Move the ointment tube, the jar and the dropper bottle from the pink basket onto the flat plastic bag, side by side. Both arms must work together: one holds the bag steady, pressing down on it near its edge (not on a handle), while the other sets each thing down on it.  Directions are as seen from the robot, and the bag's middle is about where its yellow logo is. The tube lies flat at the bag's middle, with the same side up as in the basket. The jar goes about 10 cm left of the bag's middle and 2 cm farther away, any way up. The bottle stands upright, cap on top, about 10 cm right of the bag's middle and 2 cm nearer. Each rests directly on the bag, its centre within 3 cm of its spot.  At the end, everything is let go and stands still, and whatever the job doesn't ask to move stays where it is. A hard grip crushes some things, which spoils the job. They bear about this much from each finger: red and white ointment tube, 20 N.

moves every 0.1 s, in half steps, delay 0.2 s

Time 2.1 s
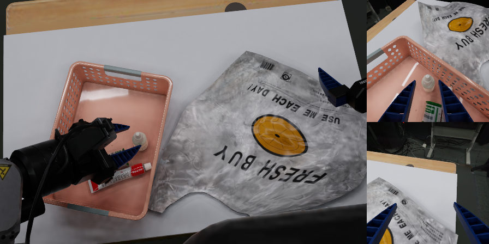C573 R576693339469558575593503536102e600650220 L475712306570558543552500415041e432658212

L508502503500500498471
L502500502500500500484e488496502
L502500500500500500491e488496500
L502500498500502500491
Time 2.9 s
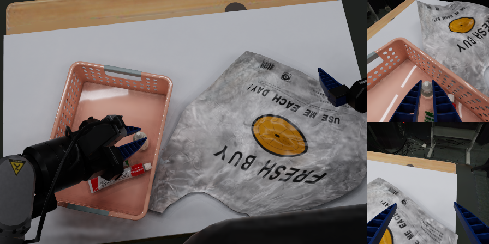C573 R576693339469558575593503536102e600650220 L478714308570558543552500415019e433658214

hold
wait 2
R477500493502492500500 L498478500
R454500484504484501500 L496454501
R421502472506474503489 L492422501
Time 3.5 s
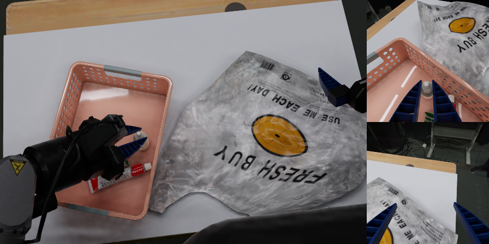C573 R576693339469558575593503536102e600650220 L478714308570558543553500415019e433658214

R398504465508468503489 L490402503
R386506459508464503485 L510398515
R382504459507462505490 L533406526504504502490
R382504459507462505487 L565448543504506501490
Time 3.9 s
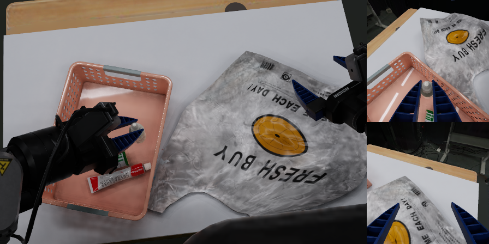C573 R558693334453554570584502555091e600649219 L478697308570558542553498415019e429657214

R382504461507462505491 L586494553
R382502461507462507487 L579512543
R384502461505462507491 L560510532e519500539
R386502461505462507487 L530506518e501496522
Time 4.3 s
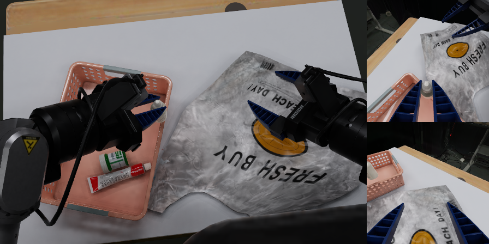C573 R536694326435549559567501574077e600650221 L489689316570558542552500414019e431657222

R386502463505462509491 L510502503
R411502470503472506491
R434502479501480504495
R465500489500488502500
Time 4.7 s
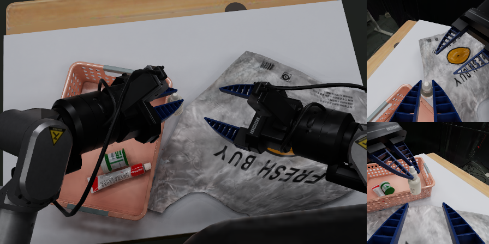C573 R511694317418542539543500590060e595652229 L497690320571557542551500414019e434657227

R488500496
hold
hold
hold
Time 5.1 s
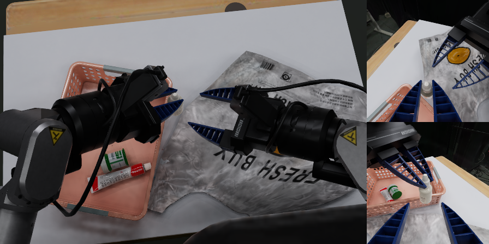C573 R505694315415541533536500593057e592653233 L496690320571557542551500414019e434657227

R483510504
R468516512
R455516518502500502492
R453518520502500502492
R460518515500500500493
R466512514
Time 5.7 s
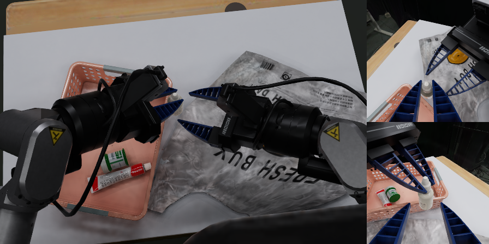C573 R498698317415540533536500593052e588654236 L496690320571557542551500414019e434657227

R481506510500502500473
R491500505500502500474
R498500502500500500485e509496507
R498500500500500500492e509496507
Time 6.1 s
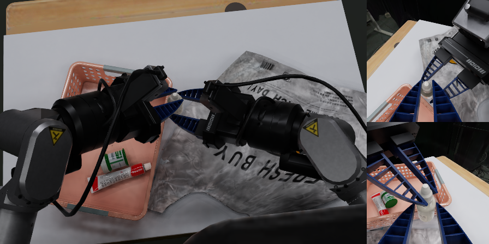C573 R493700319415541533536500593033e584655239 L496690320571557542551500414019e434657227

R498498500500500500492
R498498500502500500492
hold
hold
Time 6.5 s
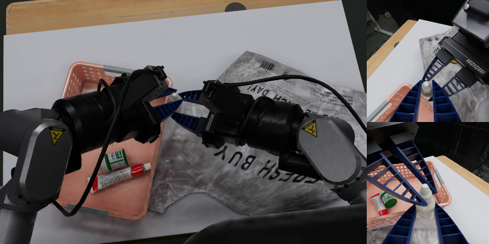C573 R493700320415541533537500593029e585655239 L496690320570557542551500414019e434657227

hold
L500498500500500500520
L500498500500500500520
R523500509 L485492490498500504512
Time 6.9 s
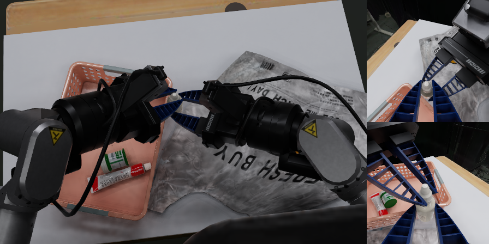C573 R493700320415541534537500593029e585655239 L496690320571557542551500414019e434657227

R550502517 L468484480495498507500
R591508516498504498490 L499532494485492526486
R614510509498508498490 L539584509474488543486
R628518492500514498490 L575598514472492545479
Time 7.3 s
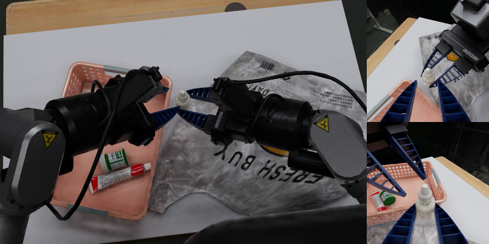C573 R496699321414540533536500593029e587654240 L494688318569560541551499414037e431657226

R628516480500516498490 L572600517470490545486e573474606
R631520471498516498490 L567596515471490541483e573462606
R631516473498516498490 L555592515475494537489
R631518471498516498490 L526568505485498520500
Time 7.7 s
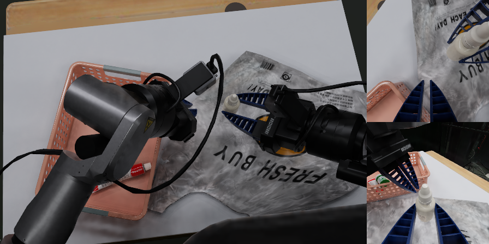C573 R523701319418540541544500590029e597651229 L505711320539588529562498422006e445654243

R629516472498516498490 L502546496497500506500
R631520473498518500490 L481532488e471496502
R629520470498518500490 L479524479e459496503
R612544474498516498490 L481512491
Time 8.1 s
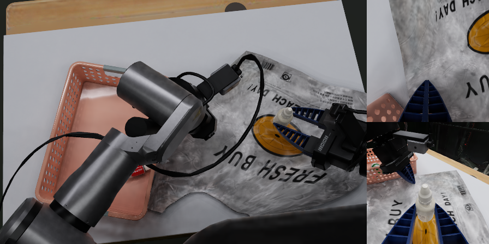C573 R548703314423539549554500584029e603647219 L509724321527594522564499423000e455650252

R591562480498512498490 L489508494
R552566489496508499490 L493508495
R524560499 L493508495e486488514
R506534503 L493506495e486488514
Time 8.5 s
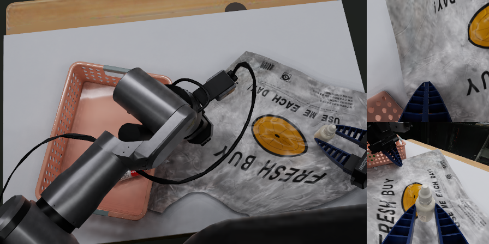C573 R568713308428541556561500579029e604646215 L508725320528593523564500423000e450649253

R503510504 L490506497
R501498504 L494506497
L496504498
L496502498
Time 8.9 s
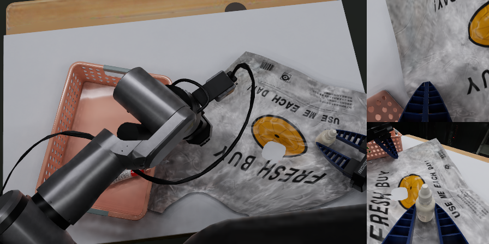C573 R570719308428541556562500579029e602648219 L508725320527594522563500423000e449648254

hold
hold
hold
L496502498
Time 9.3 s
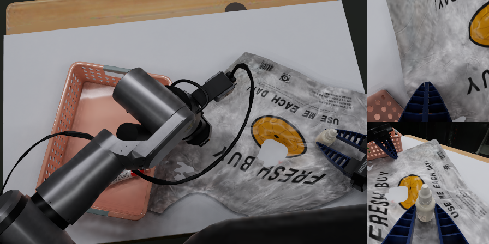C573 R570719309428541556562500579029e602648219 L507726319527594522564500423000e449648254

L495504495
L496502498
L498502498
L498502498
L498502498
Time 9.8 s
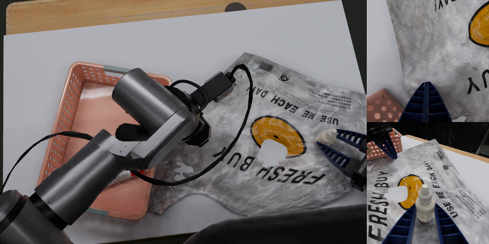C573 R570719309428541556562500579029e602648220 L507726319527594522564500423000e448648254

L498502498
L498502498
L498502498
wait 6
R500506500
R500512500
R500512500
R500512500
R500506500500500502522 Le490488513
R500502500500500502522 Le488486515
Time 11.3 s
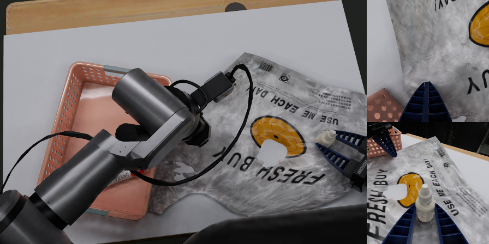C573 R570721309428541556562500579029e601649221 L507726319527594522564500423000e448648254

R511490489500502500515
R525476481
R527452475498500498500 L493474495498508504514
R519430476496500498500 L489446491495516505508
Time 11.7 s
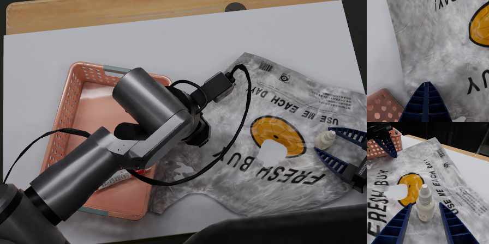C573 R571720308428540557562500578049e602648220 L507726319527594522564500423000e446646256

R490418487491500495500 L485402494497532508519
R462414497487502492500 L479376491494544511514e455432555
R429420505487500492505 L462394485493552519533e462420560
R413436505483498494505 L449422473494558529526
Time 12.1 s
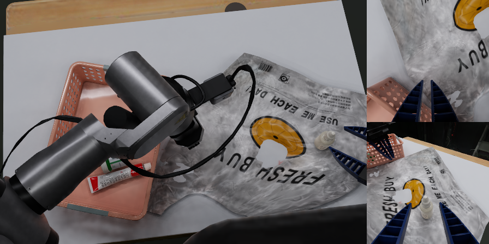C573 R573705305430545556564504577049e609641210 L502714314523597512550498413017e441641260

R398458509478500497505 L444458463496558534533
R392474512478500497500 L448480463498558530521
R385480513480500501500e498518560 L450492465501562526518
R385480517479502503500e477538566 L455492470503566521509e476450515
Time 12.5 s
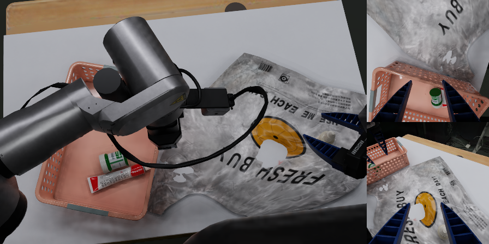C573 R556695308434557550567514573055e616635211 L491702307505600500511499401060e435628269

R385482517477502505500 L464494469504566513507
R385480519477502507500 L467496472505568509500
R385482519477504509506 L471498474505568507500
R385482519479506509506 L475498475505568505500e464454499
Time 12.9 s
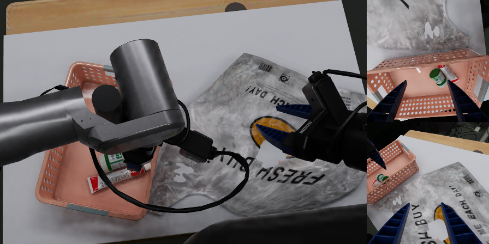C573 R538693311435563542569526568056e613640223 L481701300491600501470499405074e431620271

R393484518479506509505 L475510477506566503500e464452499
R397484517478506511500 L469518478507566505500
R420488514485506510500 L478536485506548503500
R438492508489504509500 L489550493502528498500
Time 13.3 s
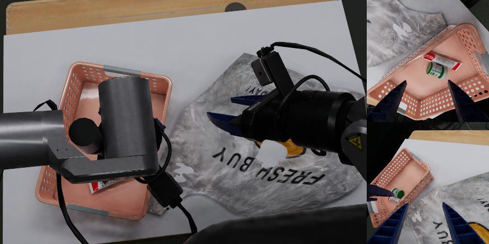C573 R513690315433566533570543557062e600648239 L473703295489599511424499435076e422613270

R469498502493502505500 L496534498500512498500
R490500501 L500510498e503494504
L510498503e505488509
L510494503
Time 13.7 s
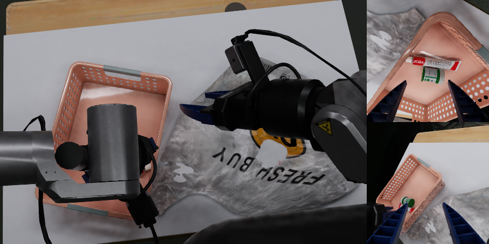C573 R503689317431565531570550552062e592651245 L470711293490598515414499449076e419614267

L510496503
L510496501
L508496501
L506496503
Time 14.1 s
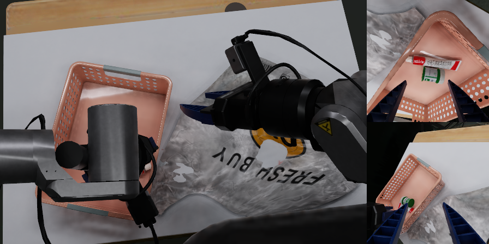C573 R504689317430565531570550551062e592651245 L470711293490598515414499450076e420613268

L504498501
hold
hold
hold
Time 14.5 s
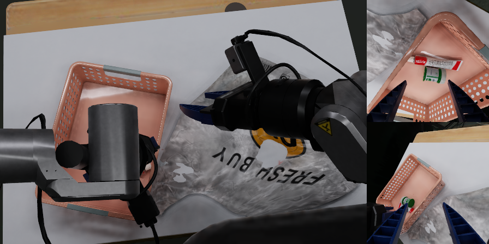C573 R503689317430565531569550551062e592651245 L470710293491598515413500450076e419613268

hold
L479512509500516500500
L457524519500530500500
L451550518499518504500
L468570514500508502500
L485564504498504502493
L488550500498500502493
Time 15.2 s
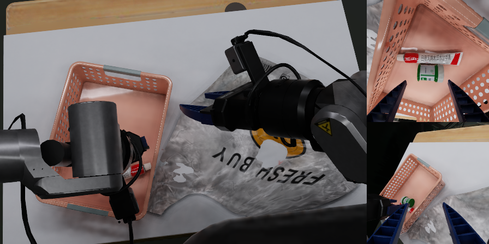C573 R503689317430565531569550551062e592651245 L465717297494598517407501463076e417613266

L496526499498500500471
L494512497500500502474
L498504498500500500486
L497504496498500500491
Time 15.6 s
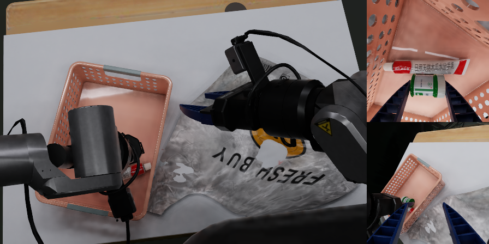C573 R503689317430565531569550551062e592651245 L464725298494598516407500464056e419617266

L497504496498500500491
L497504496500500502491
L497504496
L497504496
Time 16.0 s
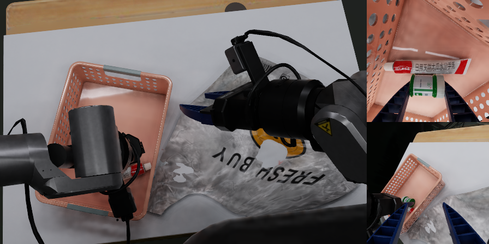C573 R503689317430565531569550551062e592651245 L464725298494598517407500464054e419618266

L497502496
L497502496
L495504495
L497502496
L497502496
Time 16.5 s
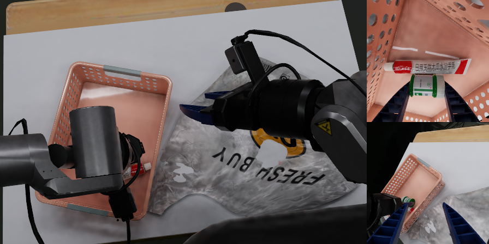C573 R503689317430565531569550551062e592651245 L464725299494598517407500464054e419618266

L497502496
L497502496
L494474501
L489446505
L493408521502480498490
L499386526502458496490
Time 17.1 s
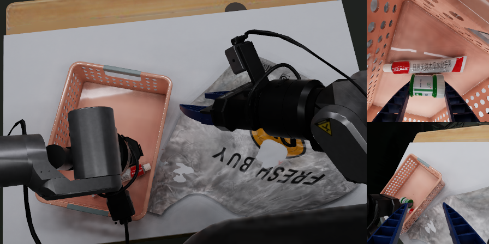C573 R503689317430565531569550551062e592651245 L463724297493599515407499464054e418617266

L511402526501444494490
L515424522499438494490
L523446523493436489490
L531458526492438483490
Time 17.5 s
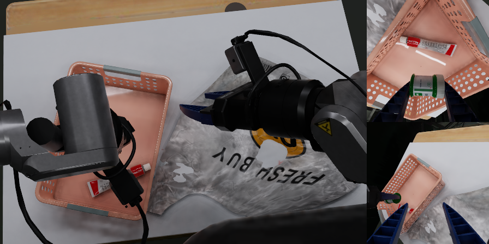C573 R503689317430565531569550551062e592651245 L461705298489599510424498435054e415607267

L535470529491438477490
L539478529491438475490
L541488529494440469490
L545494528496442465490
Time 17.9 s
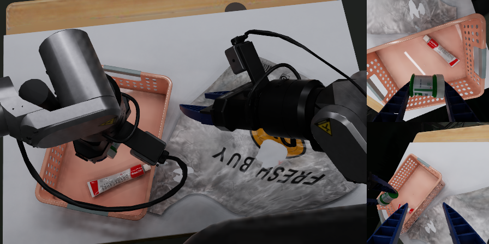C573 R503689317430565531569550551062e592651245 L466698302500600499462498407054e416606267

L543496530499442462490
L546496532503444460490
L546496534508448457490
L550496533510452453490
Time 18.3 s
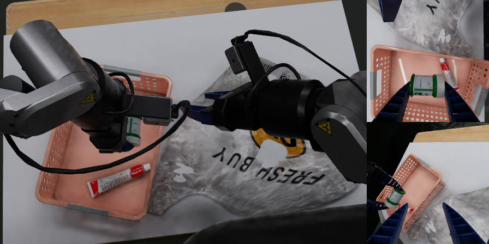C573 R503689317430565531569550551062e592651245 L474698305522598499499499400054e413610264

L550496535517454450490
L552496535521458448490
L554496533525464449490
L554496535529468449490
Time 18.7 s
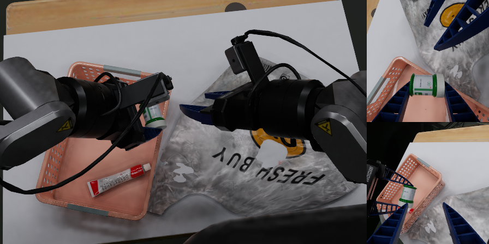C573 R503689317430565531569550551062e592651245 L486698313554581523539500408054e406618253

L549496527526476457490e518578442
L534498520520482468490e522568452
L516494516512490483490
L503492510502496496490
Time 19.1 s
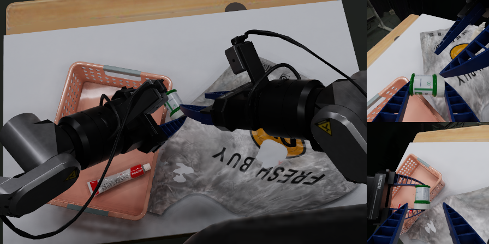C573 R503689317430565531569550551062e592651245 L496699318569555548557500418054e407632242

L498488514
L501486510
L501488508
L501488508
